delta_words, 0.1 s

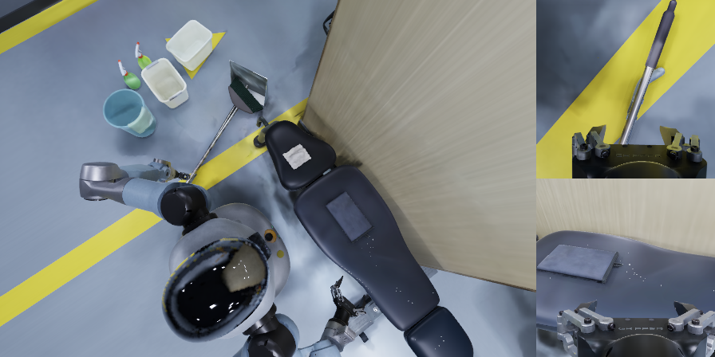R 332 1069 -208, 52 59 62, 76 2 -66, 104. L -480 1446 305, 8 99 15, -97 5 25, 74. Camera 1634, 0 98 20, 100 0 0

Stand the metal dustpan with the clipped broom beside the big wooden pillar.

L left 10 down 18 near 11 tipaway 2 cw 4 tipleft 2 close 1
